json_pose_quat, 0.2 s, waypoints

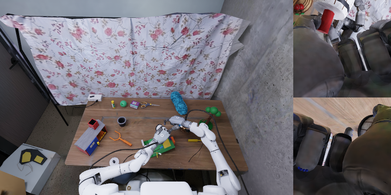R 549 -108 179, -2 38 -92, -94 -32 -11, 47, tips -62 -139 231, -59 -197 231, -26 -142 131, -7 -150 124, 12 -154 121. L 469 -97 222, 63 -24 -74, 64 -39 66, 14, tips -50 153 224, -51 176 225, -20 146 129, -1 149 124, 18 153 119. Camera -65 66 1251, 66 -1 -75, 0 -100 0
{"right": {"position": [0.549, -0.108, 0.179], "rotation": [0.154, -0.803, 0.563, 0.120], "gripper": 0.047, "thumb": [-0.062, -0.139, 0.231], "index": [-0.059, -0.197, 0.231], "middle": [-0.026, -0.142, 0.131], "ring": [-0.007, -0.150, 0.124], "little": [0.012, -0.154, 0.121]}, "left": {"position": [0.469, -0.097, 0.222], "rotation": [0.280, 0.803, 0.476, 0.225], "gripper": 0.014, "thumb": [-0.050, 0.153, 0.224], "index": [-0.051, 0.176, 0.225], "middle": [-0.020, 0.146, 0.129], "ring": [-0.001, 0.149, 0.124], "little": [0.018, 0.153, 0.119]}}

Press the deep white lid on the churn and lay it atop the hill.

{"right": {"gripper": 0.050, "thumb": [-0.062, -0.140, 0.231], "index": [-0.059, -0.195, 0.231]}, "left": {"position": [0.447, -0.106, 0.205], "rotation": [0.264, 0.825, 0.418, 0.275], "gripper": 0.000}}
